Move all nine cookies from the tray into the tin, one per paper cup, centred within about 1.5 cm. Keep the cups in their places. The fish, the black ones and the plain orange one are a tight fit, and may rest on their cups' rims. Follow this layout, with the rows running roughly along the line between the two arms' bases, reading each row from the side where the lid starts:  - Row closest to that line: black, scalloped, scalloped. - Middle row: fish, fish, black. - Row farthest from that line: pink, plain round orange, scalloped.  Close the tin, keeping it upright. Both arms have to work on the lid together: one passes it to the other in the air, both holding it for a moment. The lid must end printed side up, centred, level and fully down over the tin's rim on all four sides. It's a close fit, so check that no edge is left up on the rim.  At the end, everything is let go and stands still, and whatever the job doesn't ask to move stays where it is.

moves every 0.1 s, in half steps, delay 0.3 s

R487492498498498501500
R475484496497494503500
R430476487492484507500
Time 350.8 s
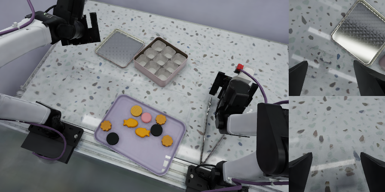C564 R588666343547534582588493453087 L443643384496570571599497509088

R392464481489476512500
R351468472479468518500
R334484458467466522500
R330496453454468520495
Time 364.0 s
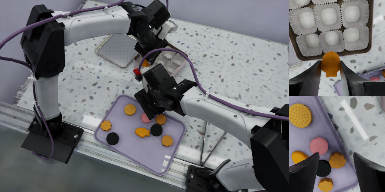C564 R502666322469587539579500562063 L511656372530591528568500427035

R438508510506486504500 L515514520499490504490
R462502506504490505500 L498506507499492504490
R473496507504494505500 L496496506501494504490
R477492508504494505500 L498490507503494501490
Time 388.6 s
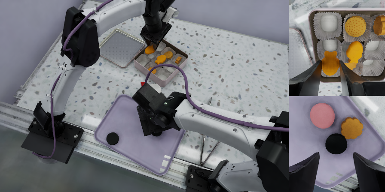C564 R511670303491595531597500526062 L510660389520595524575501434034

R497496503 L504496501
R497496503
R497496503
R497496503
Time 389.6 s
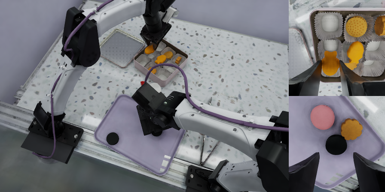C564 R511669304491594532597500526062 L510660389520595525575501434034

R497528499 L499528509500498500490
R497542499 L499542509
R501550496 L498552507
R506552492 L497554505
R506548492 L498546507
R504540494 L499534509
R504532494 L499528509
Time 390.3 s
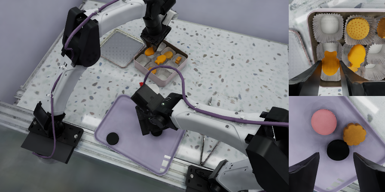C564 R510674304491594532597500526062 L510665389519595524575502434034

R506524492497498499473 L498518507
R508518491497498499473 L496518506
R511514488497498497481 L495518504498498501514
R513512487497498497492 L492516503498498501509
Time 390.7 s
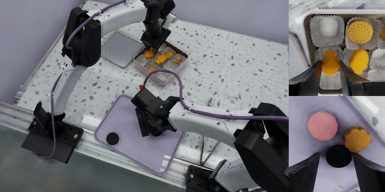C564 R509678305490594533597501526054 L510667390520595525575501434034

R513510487497498497460 L492514503498498501509
R513508487497498497460 L492512503
R513492487497498497460 L492494503
R513478487 L494474502
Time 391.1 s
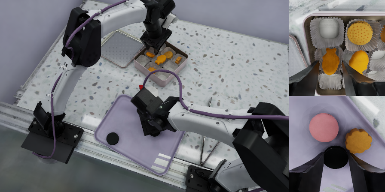C564 R509678305490594533597501526044 L511668390520595525575501434044

R516450490 L496442501498498501511
R517424494 L497410503500498500511
R536404532500508500490 L473408488499498498509
R561404562501516502490 L441426467498498501500
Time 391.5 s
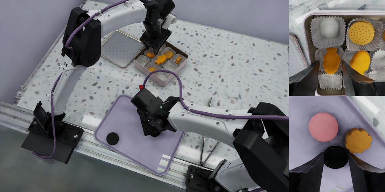C564 R510677304492595531597500526044 L510667390520595525575501434046

R592422598497520499490 L395458419497500503500
R604438615495518497490 L376452394504502494500
R588450631495502497490 L397448370517512482500
R569464642493490498490 L433448369526520470500
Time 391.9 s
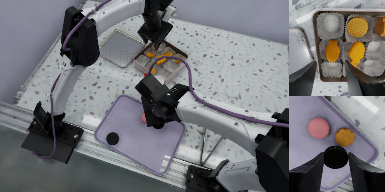C564 R516664314493594535599501516044 L504660386516596522576502435054

R545478647491476497490 L483472362529536467500
R529482650491466499490 L514498346526548470500
R512486648494462500490 L545514337520562472500
R501492641494460502490 L559520337518566471500
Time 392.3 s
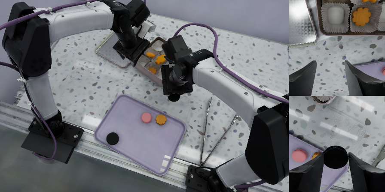C564 R530657339498593535600499508044 L484657362521595524572502431054

R491502613492464501490 L578518349514568472500
R486510589492468501490 L590518352511568471500
R490518546490474501490 L592518377506556475500
R493518517490480501490 L584522398503546478500
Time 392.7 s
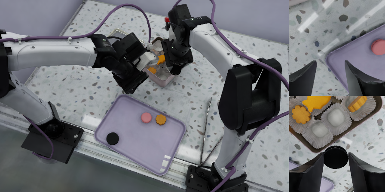C564 R530656366493593536598499522044 L488663334536591520545502411054

R501510496492488503490 L563526435501530483500
R503500495495492504490 L543528458501520489500
R503494497497494505490 L524516477499512492500
R503494497497494505490 L518504485499508492500
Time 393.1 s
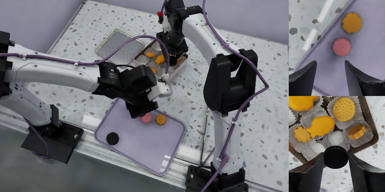C564 R528660373492594532595498530044 L500667317548587512520502402054

R503492497497496505490 L511500488499506492500
R503492497 L507500489498506494500
R502492499 L503502489499506496500
R500492500 L503500489499506496500
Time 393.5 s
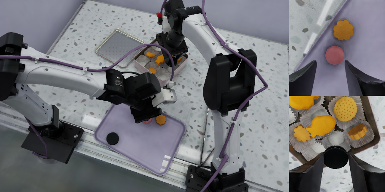C564 R528660373491595531595499532044 L502668316550586511519502402054

R498496501 L503500489499506498500
L501498491
L503496495
L502496499
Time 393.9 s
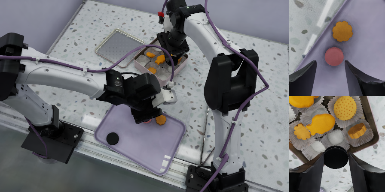C564 R529660373489595530595501532044 L502669315551586510517502401054

hold
hold
hold
R496516506 L504510499499500498507
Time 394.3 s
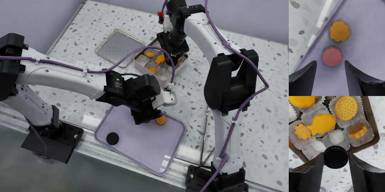C564 R528660373488595530594501533044 L502669314551585509516501401054

R493530511 L505524496499500498507
R493544511 L505536496500500500505
R492556509 L503544497
R494556506 L501546497
R494554502 L502544499
R496544506 L503534501
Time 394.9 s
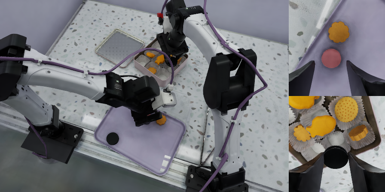C564 R528663374488595530594501533044 L503672314552585509515501401061

R496534506 L504530501
R497528503 L503522501500500500469
R496524501 L503516501500500500469
R497522497499502498514 L500510500501500502477
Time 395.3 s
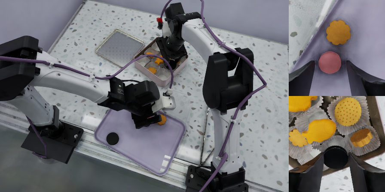C564 R528667374488595530594501533044 L503677314552585509515501401061

R497518499499502498507 L498508501499498503491
R497518497499502498506 L498506501499498503461
R499516496 L498502501499498503461
R499500498 L498488501499498503461
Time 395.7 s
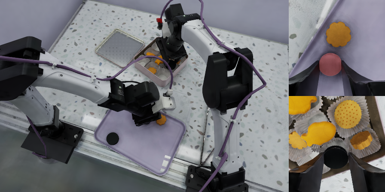C564 R528668374488594531594501533053 L503677314553584509515501401040

R500482500 L498472501
R500450500 L497444503
R501420502 L501416508500496500490
R511410488502508499500 L499402547501476497490
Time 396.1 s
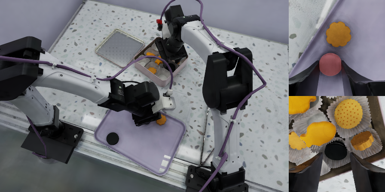C564 R528669374488595530594501533050 L503677314552585509515501401040

R522420472499514498500 L489406586501456497490
R549446418495532497500 L474430637502430499490
R569444384497546499500 L467448673501408502490
R580446355504564499500 L476458692503398501490
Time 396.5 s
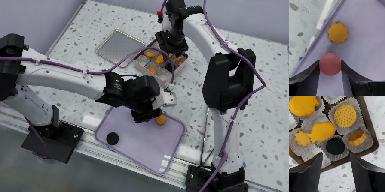C564 R528661375488594532595501532050 L503665316554583511518501402040

R574442363516576499500 L488460696504394499490
R542466368520578497506 L503472697504394501490
R514490365518574498506 L507484696505396503490
R472512372514562497507 L517488695505402503490
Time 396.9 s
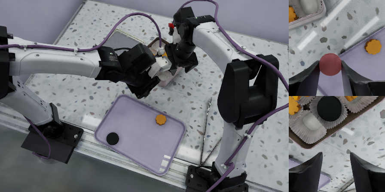C564 R538658351496597525599501510050 L501658343546582533559500419040

R433524377514548497500 L522490693507406502490
R404528401515530499500 L531494681507416502490
R396530421515520499500 L534500670507424502490
R408528453513516500500 L529512638504440505490
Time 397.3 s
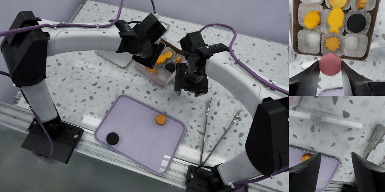C564 R537661326506596527599499483057 L508655372527581552588500453040

R422528474513512500500 L520522611503452508490
R451528491510512499500 L498530570499466511490
R474532498508512497500 L482532542499474511490
R494522502507510496500 L469524521497480511490
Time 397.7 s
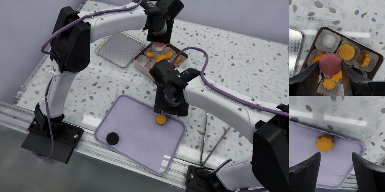C564 R520665314504596529598501482057 L520656396515579560598497479040

R501510504507508496500 L470508518501484508490
R504504505506506494500 L475500521504486507490
R505502503504504494500 L475500521504486507490
R506502500504504494500 L476500523504486505490
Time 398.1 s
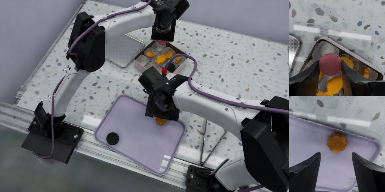C564 R516669314504595530598502479057 L521660398510580559599499484040

R506502500504504494500 L477500520504488505490
R506502500504502494500 L479502520504490505490
R506502500 L483504512502492506490
R504502501 L493504504
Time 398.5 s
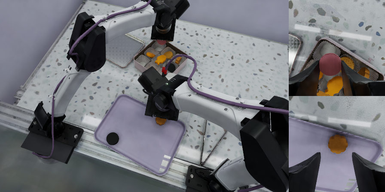C564 R516669314505595531598502478057 L520659399508580560599500487040

hold
hold
L503498497
L506496498
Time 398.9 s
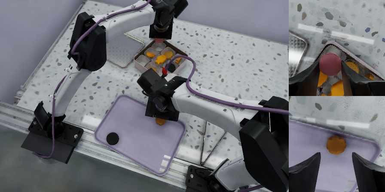C564 R517670314508594533597500477057 L517660401503579561600503491040

L506498498
L506498498
hold
hold
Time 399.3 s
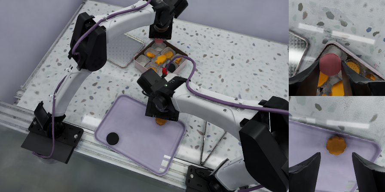C564 R517670314508594533597500477057 L517660401503579561600503491040

hold
R498512501 L506518498
R496526501 L509534497499504498490
R496538501 L508550499
R496544501 L504562499
R495540504 L504558499
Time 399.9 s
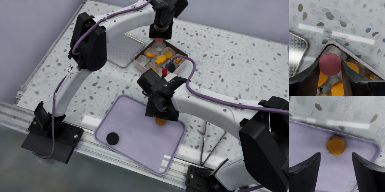C564 R517671314507594533597500477057 L518660402503579561600503491040

R494534506 L508548499
R492524509 L509538501
R494520506 L506532500
R496512506501500502473 L504528499
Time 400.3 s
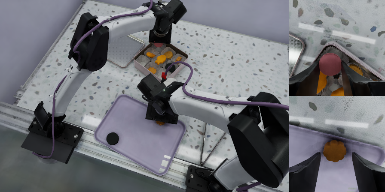C564 R517677313509594532597499477057 L517667401503579561600503491040

R496510506501500502473 L501524496
R499508503498500501481 L501520496498502501514
R500506500498500501492 L498520494496502501507
R500504500498500501462 L497516492497502503507
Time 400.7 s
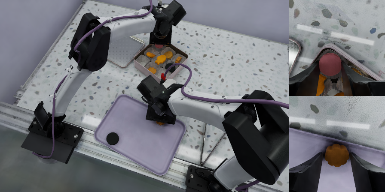C564 R516678314507594533597500477039 L518669402504579562600502491040

R500502500498500501462 L497514492
R500494500498500501462 L498498494
R500486500 L498480494
R500466500 L498446494
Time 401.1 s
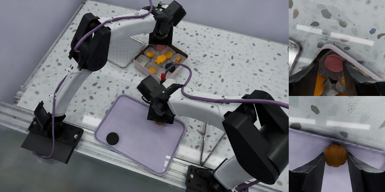C564 R516678314507594533597500477039 L518670402504579562600502491047

R500448500 L499414496
R503430503 L482410479
R507418508501502504490 L463426458494502502500
R529416518499506504490 L421458408487502506500
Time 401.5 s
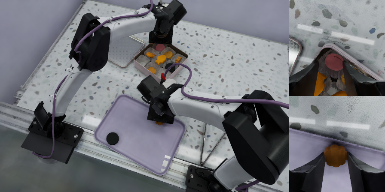C564 R517678313509594532597498477039 L519664403504579562600502491047

R556422523497512503490 L399452376488502502500
R585428539492516503490 L395444352490502495500
R596432548489518504490 L413436348494504483500
R584436569487510504490 L430454346494506481505
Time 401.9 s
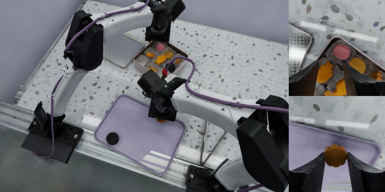C564 R519669316509594532597500474039 L507662393497583556599510491047

R570440582485502507490 L429480338489508485505
R537452597484486508490 L433500332484512489509
R515470601479476507490 L433508326482516491505
R483480601479464507490 L438510320480524492507
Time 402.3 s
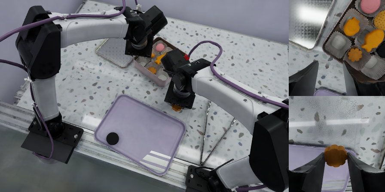C564 R534660326513595528593499462039 L491656368500585552599507488051

R463482599480458509490 L439514318479530494500
R452486590482456508490 L442520313478542499506
R447488581482456508490 L440528309479550505500
R446494560483460506490 L445536312480560509500
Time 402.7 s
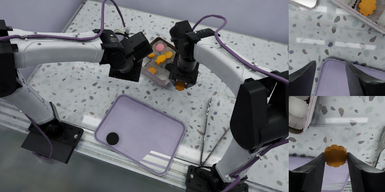C564 R533658345509597523596498472039 L482657341509589545597504475059

R446498546483464506490 L449540317480564511500
R451502523485470505490 L457544346485560511500
R458504512485474505490 L463544371487552511500
R474506498487482504490 L474540416490534508500
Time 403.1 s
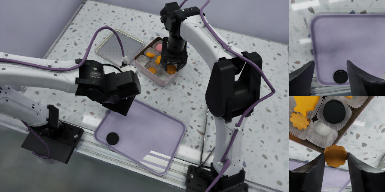C564 R526658362504598520599498488039 L476661312520592534583503444062

R486504496489486504490 L484536446493520504500
R492498490491492505490 L489528474494508502500
R494492494496492506490 L489520485495504504500
R492488496497494505490 L489512491
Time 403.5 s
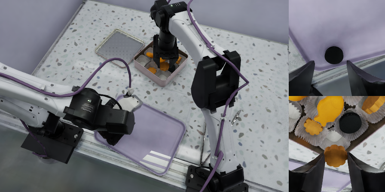C564 R521661364503599516600498497039 L472666296524594525567503426062

R492488496497494505490 L489510491
R492488496497494505490 L487510492
R491488497498494507490 L487510492
R493490498497496505490 L487510494
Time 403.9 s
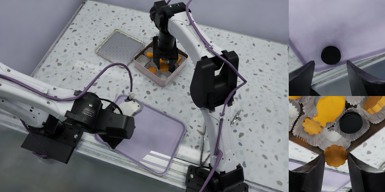C564 R521662364503599515600497498039 L472667296524594525566503425062

R495496497 L490506495
L495502497
R499504496
R501504497
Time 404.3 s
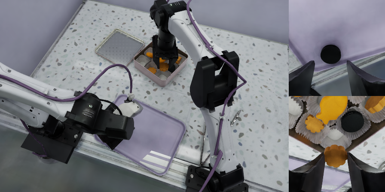C564 R520660364501599515600500500039 L471669295523595523566503425062

hold
hold
hold
hold
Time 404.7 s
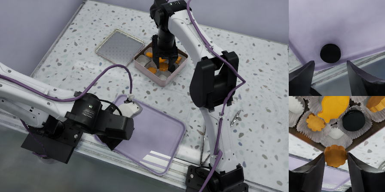C564 R520660364500599513600500500039 L471669294523595523566502425062

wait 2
R497518497 L496514501
R491536492 L492528501
R492552490 L494540500
R492548496 L504542499
R491532511512502504490 L514538497500500494500
R493524517514502504490 L520532497499500492500
R495508516512502504490 L520522497499500492500
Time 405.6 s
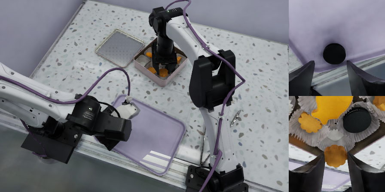C564 R520669360502600507600498501039 L468674295520595523566505425062

R494508515512502504490 L520514497499500492500
R494508515509502503490 L518508498500500494472
R497506509507502502490 L518508498500500494472
R498500507507502502514 L513506500501500496480
